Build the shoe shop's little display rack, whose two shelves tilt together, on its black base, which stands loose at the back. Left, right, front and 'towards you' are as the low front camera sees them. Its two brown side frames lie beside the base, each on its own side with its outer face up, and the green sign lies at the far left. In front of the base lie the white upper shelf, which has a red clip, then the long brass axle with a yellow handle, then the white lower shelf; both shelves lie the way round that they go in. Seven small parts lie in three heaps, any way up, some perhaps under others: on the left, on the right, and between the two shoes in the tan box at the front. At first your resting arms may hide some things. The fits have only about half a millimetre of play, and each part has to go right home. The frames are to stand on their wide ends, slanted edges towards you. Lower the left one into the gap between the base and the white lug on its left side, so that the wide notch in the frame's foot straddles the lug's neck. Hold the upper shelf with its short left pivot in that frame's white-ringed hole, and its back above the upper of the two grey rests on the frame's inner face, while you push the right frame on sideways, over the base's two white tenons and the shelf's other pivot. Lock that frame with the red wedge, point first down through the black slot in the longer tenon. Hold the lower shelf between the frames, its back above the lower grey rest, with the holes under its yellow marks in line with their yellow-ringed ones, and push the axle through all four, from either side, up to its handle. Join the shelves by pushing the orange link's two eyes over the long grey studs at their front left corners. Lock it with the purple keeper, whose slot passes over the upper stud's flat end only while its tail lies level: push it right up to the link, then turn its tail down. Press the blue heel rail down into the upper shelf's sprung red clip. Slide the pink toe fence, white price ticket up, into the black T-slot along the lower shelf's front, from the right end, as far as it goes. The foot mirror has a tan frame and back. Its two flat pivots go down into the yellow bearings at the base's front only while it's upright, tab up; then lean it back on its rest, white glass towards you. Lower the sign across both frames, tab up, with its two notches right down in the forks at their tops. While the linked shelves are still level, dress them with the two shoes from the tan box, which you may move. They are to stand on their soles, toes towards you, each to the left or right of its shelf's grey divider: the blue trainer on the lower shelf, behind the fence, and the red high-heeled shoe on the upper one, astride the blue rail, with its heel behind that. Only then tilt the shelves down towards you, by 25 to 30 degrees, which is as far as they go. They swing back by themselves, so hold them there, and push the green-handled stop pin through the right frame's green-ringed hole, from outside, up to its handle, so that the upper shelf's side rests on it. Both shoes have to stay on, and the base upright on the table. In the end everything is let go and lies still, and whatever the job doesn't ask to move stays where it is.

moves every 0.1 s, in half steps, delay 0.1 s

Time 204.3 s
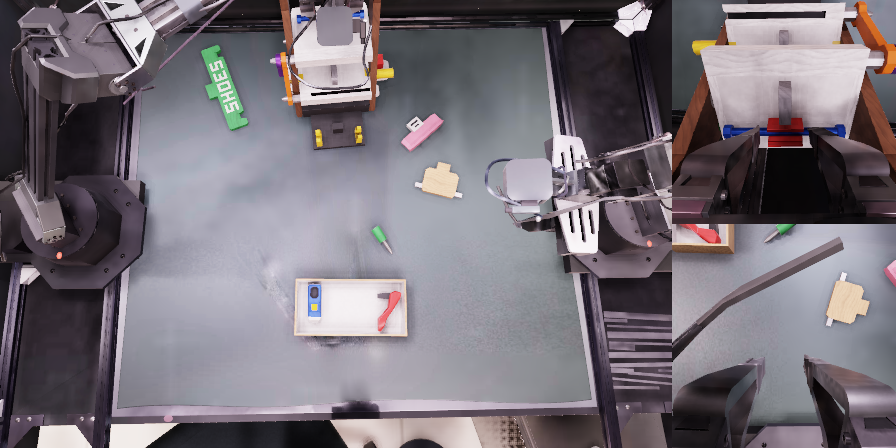C579 R564657285469595499504500400029 L495660370499599516599499510041

R492508516494520498512 L498498499
R488520536487544494507 L498484499
R483530549480562491500 L499468502
R481536563479574489500 L500440500496496494460
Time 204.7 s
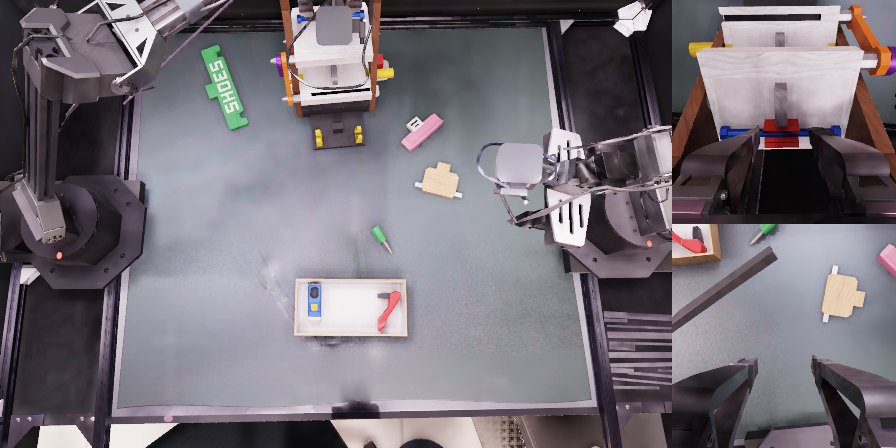C579 R562660288471596499487495401041 L494659369497599515599501511041

R480538565477578488500 L499422497493490489460
R476534564476578490500 L487396489486480478473
R474530565478578490500 L475380485480468470493
R474530565478578490500 L458372473475460462500
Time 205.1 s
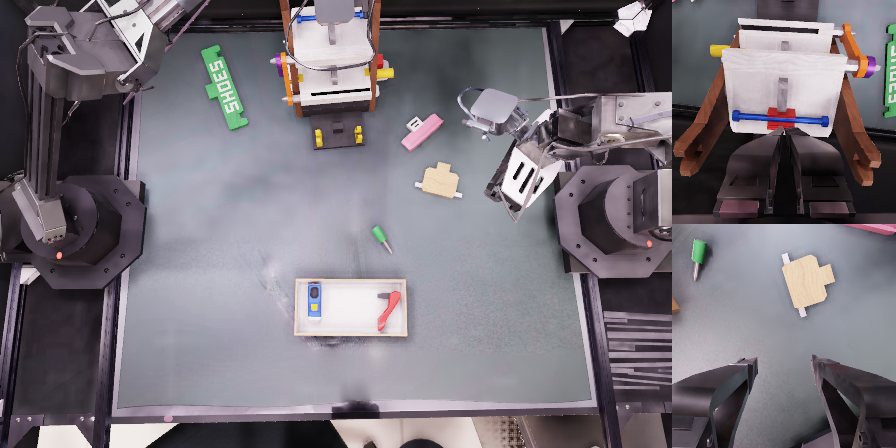C579 R559667300479598498442486420041 L494648367502600507598496519000

R474530563478578490500 L447370463473456455500
R474530563478578490500 L441404457473458455500
R474530565478578490500 L441436455474460458500
R474530565478578490500 L443468456473464461500
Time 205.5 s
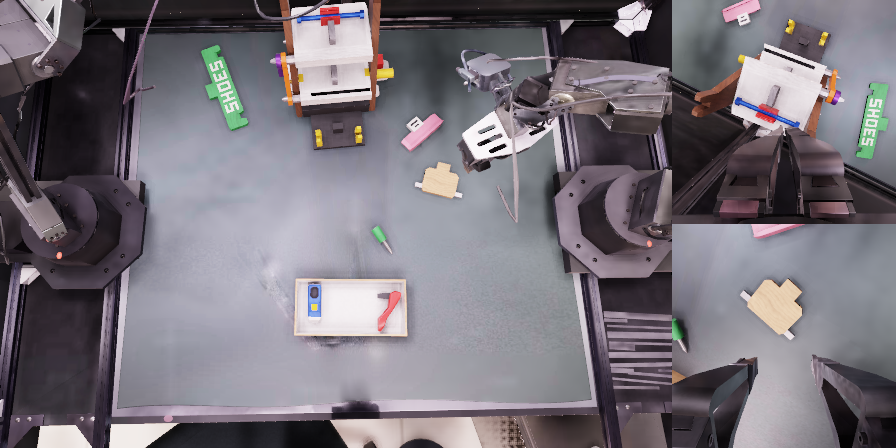C579 R555674310485599493410483460041 L484631360525597493586481547000

R473530567480578491500 L446488454475464462500
R474530565480576491500 L445510456474464464500
R473528567480576491500 L445526456474462464500
R473528567478578490500 L446548461473458461500
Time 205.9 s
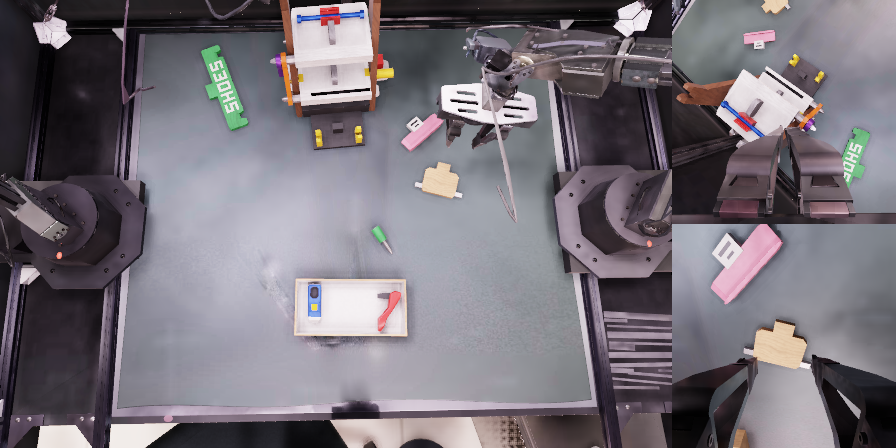C579 R551680322487598487401488510041 L474631351547587486568474568000

R474528565478578490500 L448566461471458461500
R476528564478574490500 L454588468469456460500
R475526561480572491500 L458604473467454459500
R481516549485556493500 L472620484467452459500
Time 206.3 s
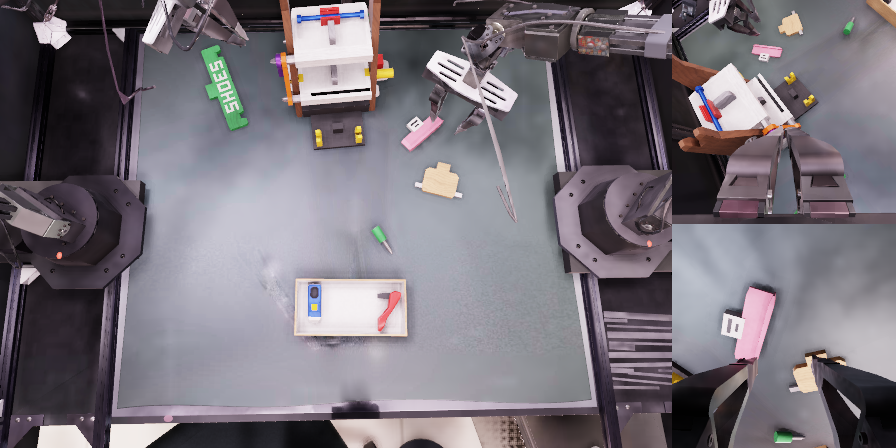C579 R546687333486597480417500556041 L464644344569571487543475587000

R486508535489540496500 L484630492467452459500
R490498518494520498500 L500634506469454462500
R495494509497510501500 L509640518465456465500
R497490501 L519636525466458470500
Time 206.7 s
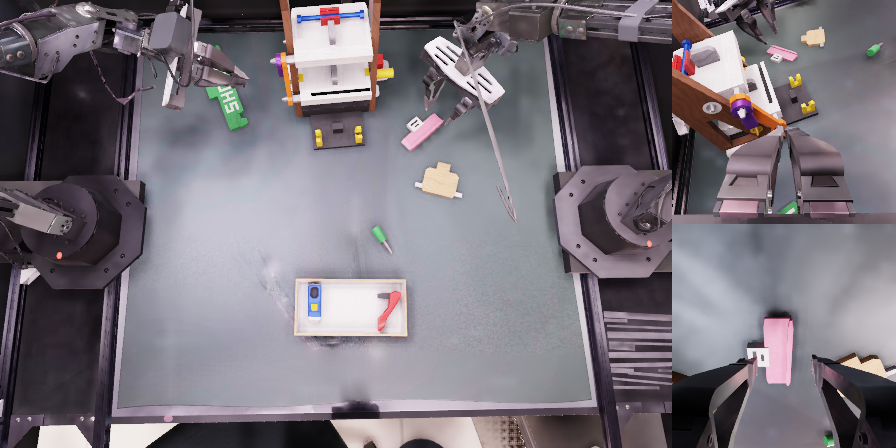C579 R545690339485596477431507573041 L462666341586551496514484598000

R497490501 L527628532469460473500
R499490502 L525596527475470479500
R499488502 L521568518484480484500
R497490501 L514536509492490491500
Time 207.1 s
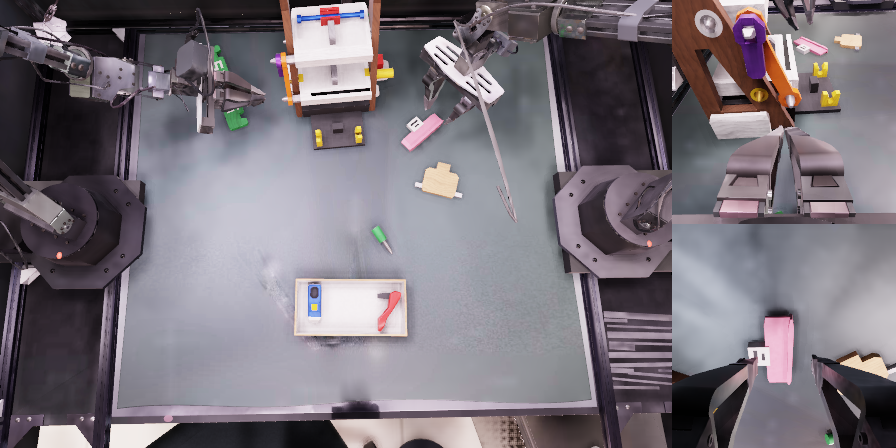C579 R544690339485596477432507573041 L466686346592538508492499600000

R497490501 L508516503495498496500
R497492501 L504506501
R499494502 L504504499
L506502502
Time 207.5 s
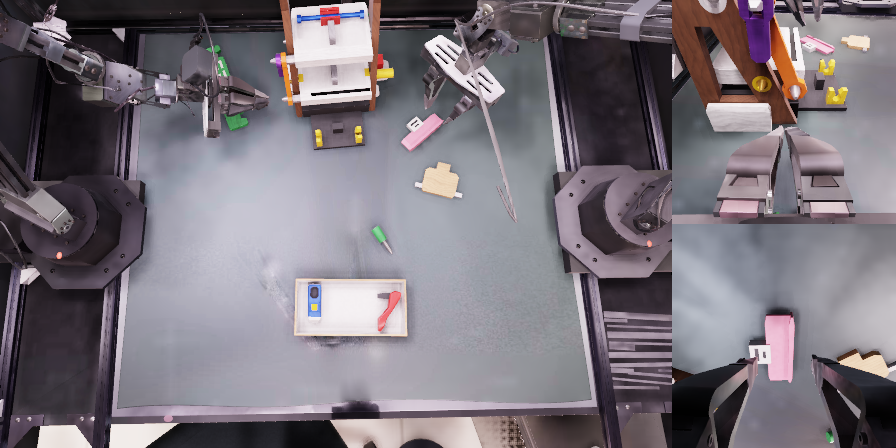C579 R544689339484596477433506574041 L467689346592537509489502599000

L506502502
L504502501
hold
hold
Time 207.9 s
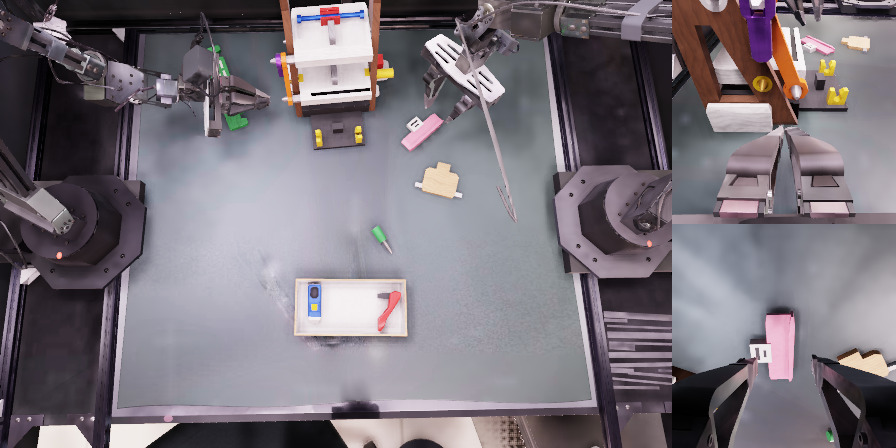C579 R544689339484596477433506574041 L467689347593536509490502599000

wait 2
R500508500
R502516501
R502530501
R505540497
R508544496
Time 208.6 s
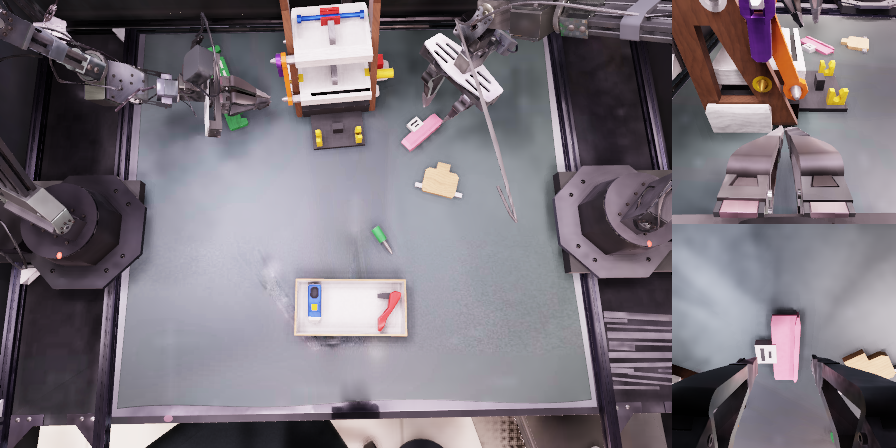C579 R543690340482596479433504574041 L467690347593536509490502599000

R511538493
R511534493
R511534493
R509534492
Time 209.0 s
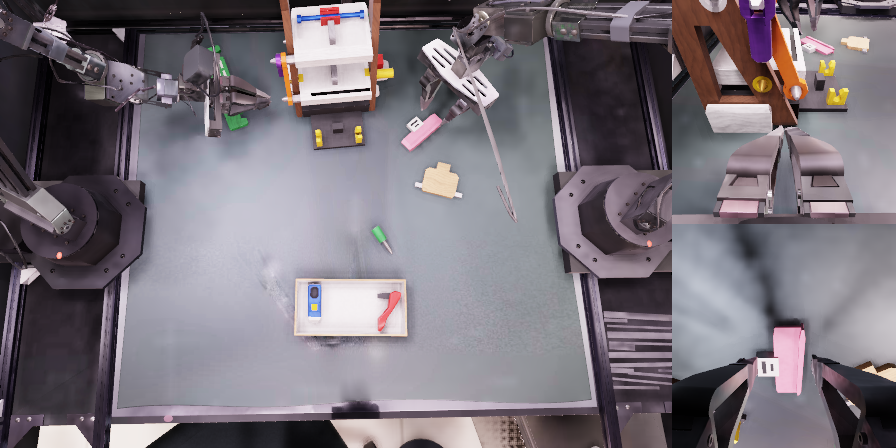C579 R543694341482596479433504574041 L467689347593536509490502599000

R510534491
R510528491
R510526491
R511526491
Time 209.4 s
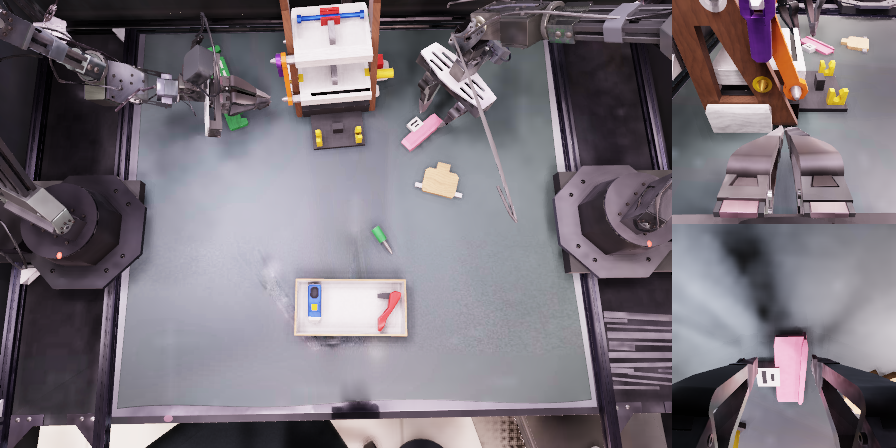C579 R543697341482596479433504574041 L467689347593536509490502599000

R510522491
R511518491
R511516491
R510516491
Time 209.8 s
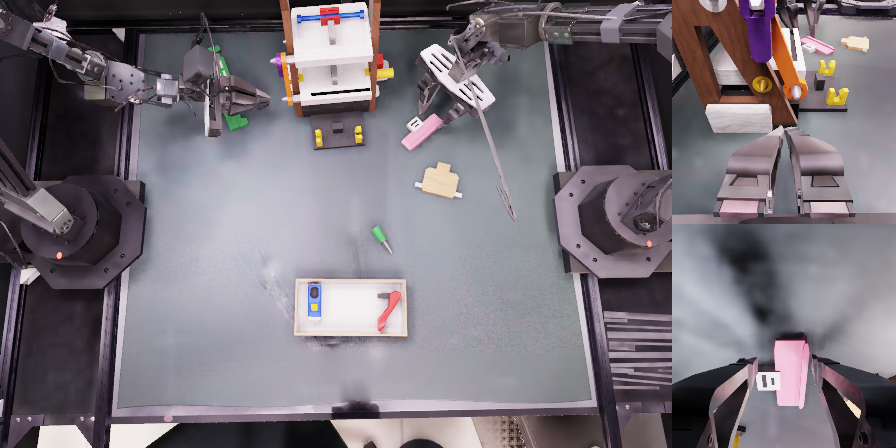C579 R543698341482596479433504574041 L467689347593536509490502599000

R510516491
R510516491
R509512492
R506506496
R503504497
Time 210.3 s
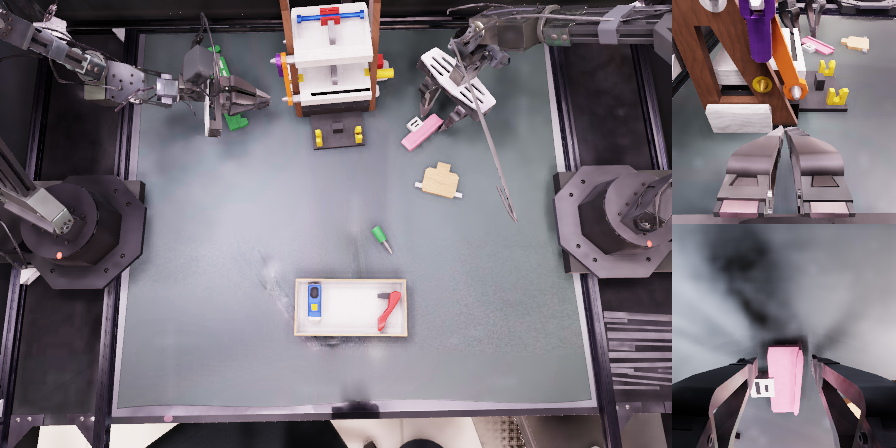C579 R544699340483596478433506574041 L467689347593536509490502599000

hold
hold
hold
R500500500502500501460
R500500500502500501460
